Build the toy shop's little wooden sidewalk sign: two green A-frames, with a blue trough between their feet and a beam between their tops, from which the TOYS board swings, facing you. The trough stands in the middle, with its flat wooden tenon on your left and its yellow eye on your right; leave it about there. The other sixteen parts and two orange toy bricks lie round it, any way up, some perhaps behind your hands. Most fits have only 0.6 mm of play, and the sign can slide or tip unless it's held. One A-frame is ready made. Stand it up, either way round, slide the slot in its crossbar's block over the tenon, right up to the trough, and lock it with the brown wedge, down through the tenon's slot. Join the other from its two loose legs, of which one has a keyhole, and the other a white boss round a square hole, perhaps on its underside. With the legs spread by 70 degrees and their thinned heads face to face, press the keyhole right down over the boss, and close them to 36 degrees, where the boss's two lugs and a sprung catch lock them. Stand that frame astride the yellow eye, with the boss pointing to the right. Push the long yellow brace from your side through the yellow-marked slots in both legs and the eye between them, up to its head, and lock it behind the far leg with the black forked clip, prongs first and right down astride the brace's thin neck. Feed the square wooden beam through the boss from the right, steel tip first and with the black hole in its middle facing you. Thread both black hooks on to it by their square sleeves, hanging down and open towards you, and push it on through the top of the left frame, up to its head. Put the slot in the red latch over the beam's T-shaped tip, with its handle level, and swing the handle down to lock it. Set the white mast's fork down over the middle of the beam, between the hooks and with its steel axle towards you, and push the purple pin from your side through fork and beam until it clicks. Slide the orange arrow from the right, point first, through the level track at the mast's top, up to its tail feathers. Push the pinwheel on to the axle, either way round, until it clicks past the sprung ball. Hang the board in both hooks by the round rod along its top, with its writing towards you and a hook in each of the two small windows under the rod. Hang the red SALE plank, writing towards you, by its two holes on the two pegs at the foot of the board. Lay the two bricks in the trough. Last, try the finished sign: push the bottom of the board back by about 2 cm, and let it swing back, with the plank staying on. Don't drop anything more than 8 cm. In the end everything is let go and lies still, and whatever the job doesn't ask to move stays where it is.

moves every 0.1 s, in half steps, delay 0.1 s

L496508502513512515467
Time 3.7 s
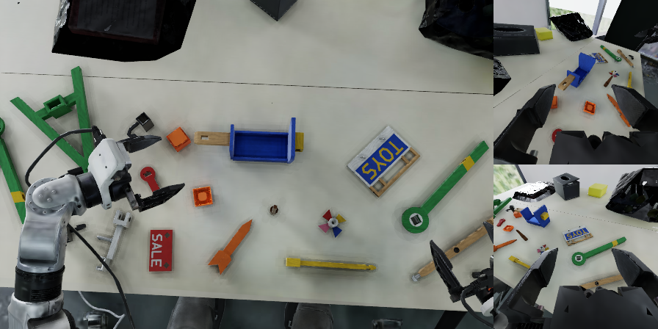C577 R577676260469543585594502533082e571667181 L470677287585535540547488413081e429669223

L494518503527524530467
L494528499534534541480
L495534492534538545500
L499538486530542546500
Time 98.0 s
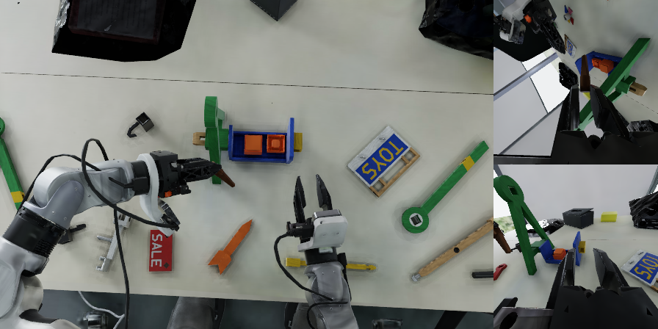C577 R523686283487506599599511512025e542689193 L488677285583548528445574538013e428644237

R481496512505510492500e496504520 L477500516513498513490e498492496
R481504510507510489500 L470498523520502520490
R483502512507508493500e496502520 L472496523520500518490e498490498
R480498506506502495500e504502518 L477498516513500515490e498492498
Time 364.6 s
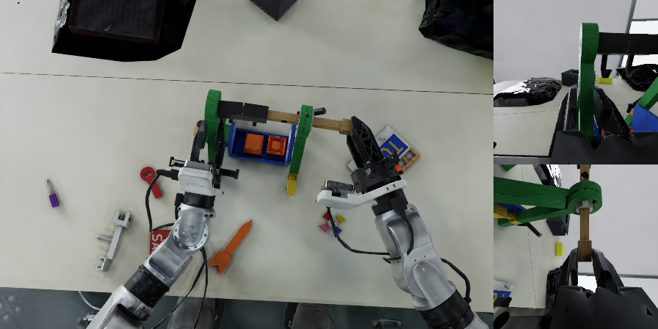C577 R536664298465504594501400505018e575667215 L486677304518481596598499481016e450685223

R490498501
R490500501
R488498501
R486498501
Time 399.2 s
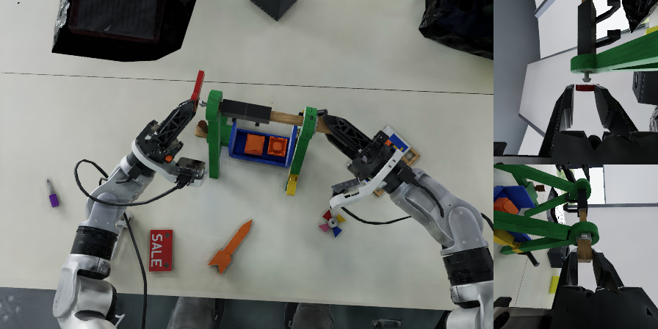C577 R526664298425503566499400503018e575658226 L480661306563451561511583555026e441674235

hold
hold
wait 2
L500502500498496498490
L500504500496494496490
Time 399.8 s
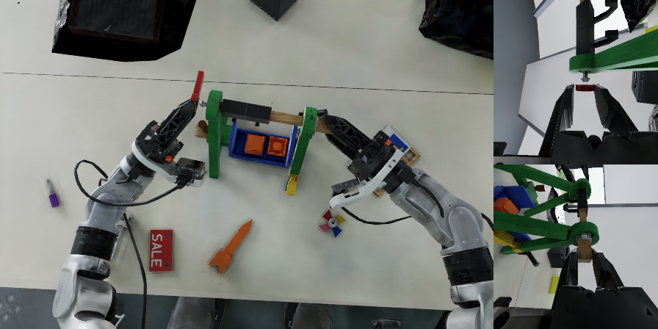C577 R526664298425503566499400503018e575658226 L480662306563452561510583555026e441674235

L502500500498494496490
L502496500
L502496500
L502498500
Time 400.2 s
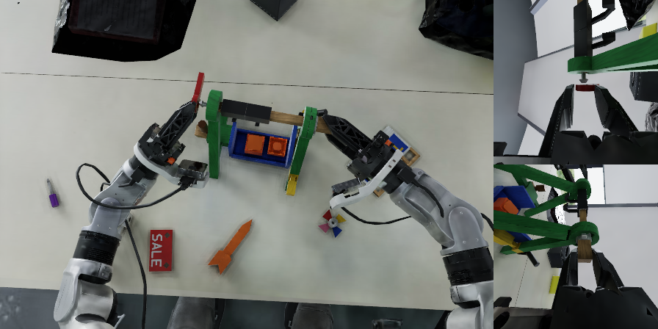C577 R526664298425503566499400503018e575658226 L481662306561453564509584554026e441675233

L506498499
L510498499
L516498499
L518500496
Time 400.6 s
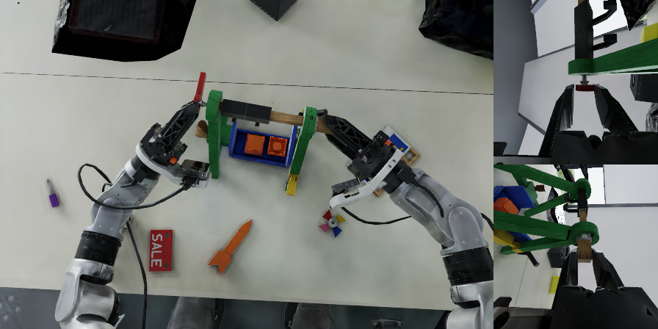C577 R526664298425503566499400503018e575658226 L482662306560452564509584554026e441676233

L516502497
L516502497
L518502496
L514502497
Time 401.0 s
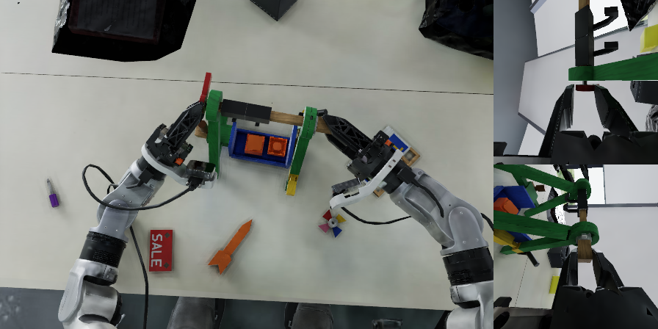C577 R526664298425503566499400503018e575658226 L484662306560452564509584554026e442677233

L510502497
L508502497
L508502497
L508502497
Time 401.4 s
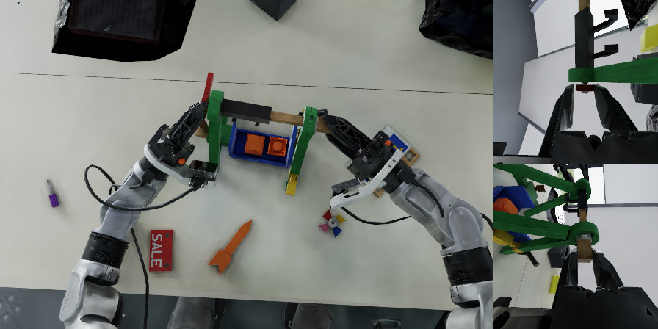C577 R526664298425503566499400503018e575658226 L484662306560452564509584554026e442677233

L508502495
L506502495
L504502498
hold
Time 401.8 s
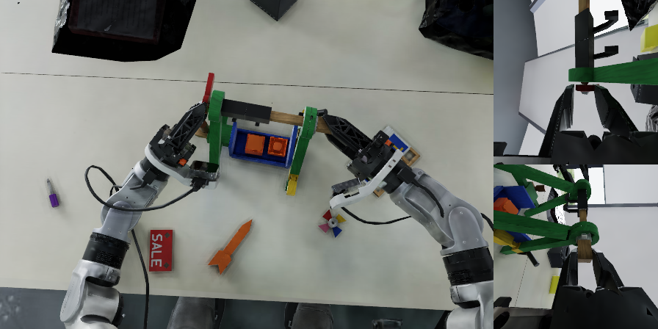C577 R526664298425503566499400503018e575658226 L485662306559452564509584554026e442677233

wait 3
L502502500478502504490
L502500500457502508490
L500496498442502507490
L500496500438500507490
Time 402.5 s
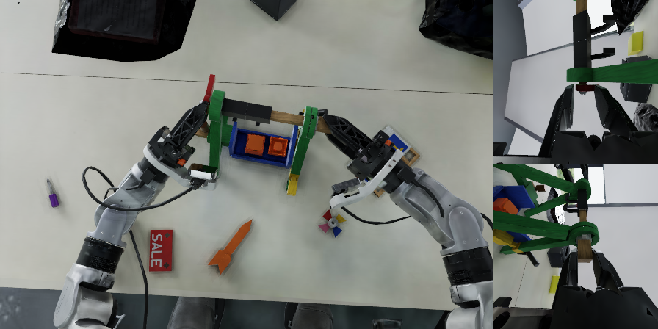C577 R526664298426503567499400503018e575658226 L485663306561465571506591541026e440676231

L500494500438500507490
L498496500438500507490
L498496498438500507490
L496496498438500507490
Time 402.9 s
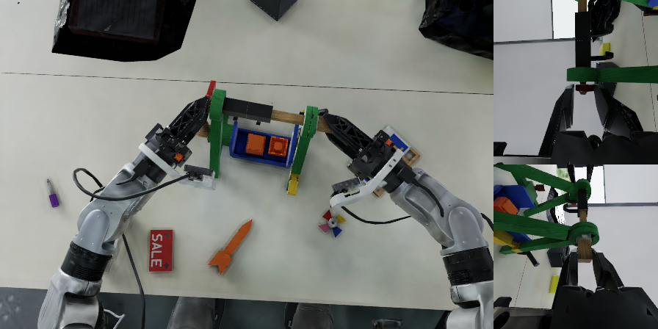C577 R526664298426503567499400503018e575658226 L485663306563496578500600505026e436673230

L496498498442500507490
L496498498446500505490
L498498498460498503490
L496498498474498500490
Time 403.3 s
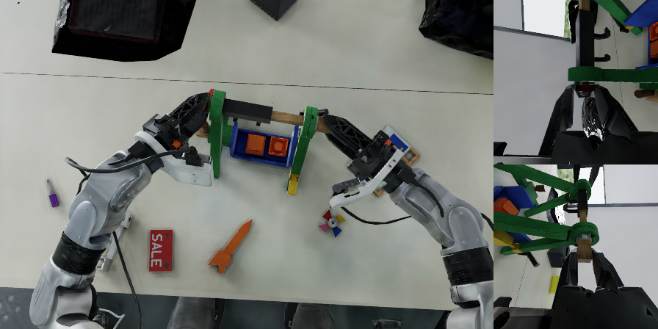C577 R526664298425503567498400503018e575658226 L485663307562525574494596472026e435669234

L496498500488498499490
L498496500
L498496500
L498496500
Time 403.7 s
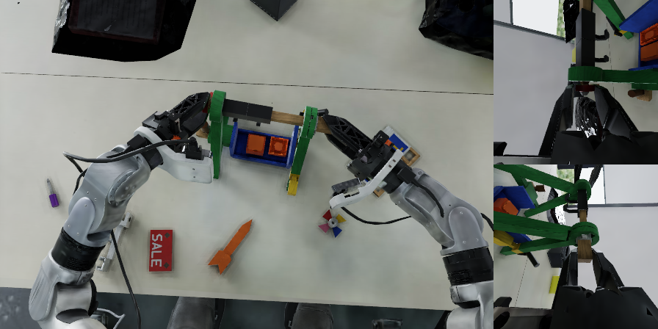C577 R526664298425503567498400503018e575658226 L485663306562531572494593465026e435668236

L498496500
L498496500
L498496500
hold
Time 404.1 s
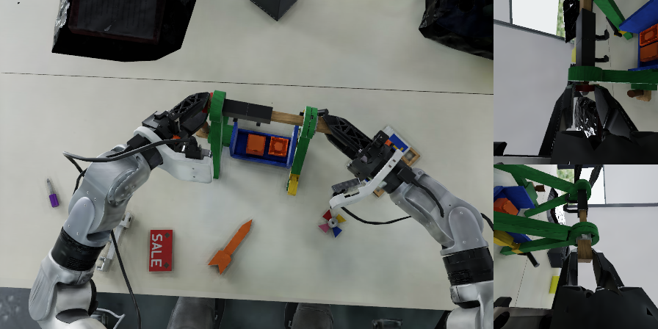C577 R526664298425503567498400503018e575658226 L485663306562532572494593464026e435668236

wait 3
L498498500502500500516
L498498500502500500516
L498500502502500500514
L498504502
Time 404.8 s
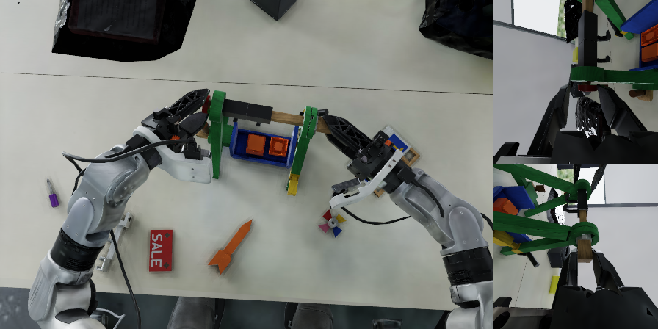C577 R526664298425503566498400503018e575658226 L485662306562531572494594465038e435668236

L498506500
L498504500
L498504500
L498504500
L498504500
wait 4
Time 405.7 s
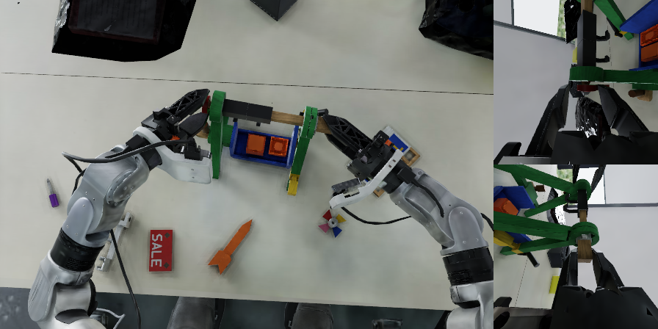C577 R526664298425503566498400503018e575658226 L485663306562531572494593465040e435668236

L485494489
L472488476
L463478465
L467470463
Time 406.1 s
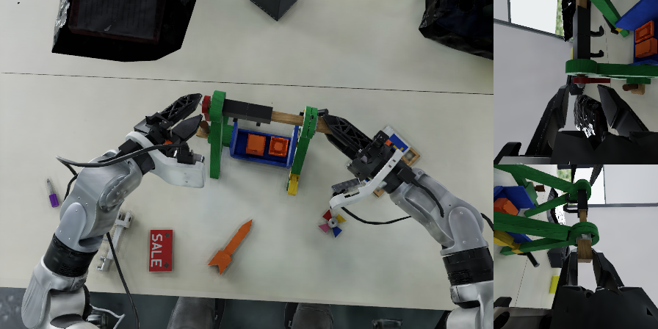C577 R526664298425503566498400503018e575658226 L481663304561533572493593464040e433667233

L473472464
L479476466
L519494466506506497500
L555510467508510499500
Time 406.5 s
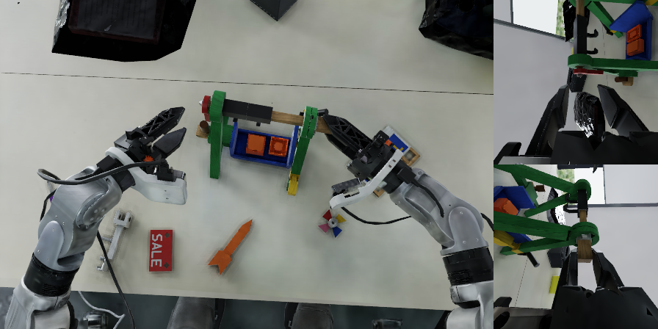C577 R526664298425503566498400503018e575658226 L477661298562532572494593464040e429667228

L587514480523506492500
L599516489535500485500
L588506496545494488500
L572500498548492496500
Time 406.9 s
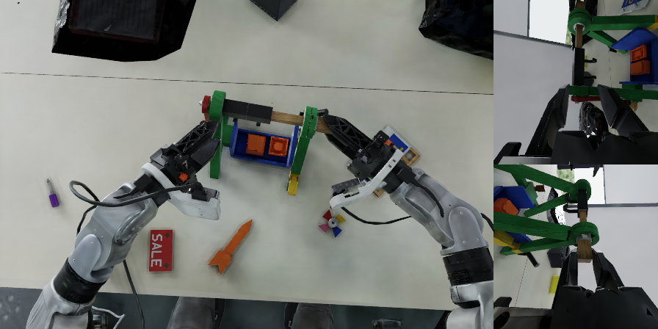C577 R526664298425503566498400503018e575658226 L491663295566517573499597478040e434673227

L546498498538494501500
L532498495524496502500
L514500499512498501500
L506498499
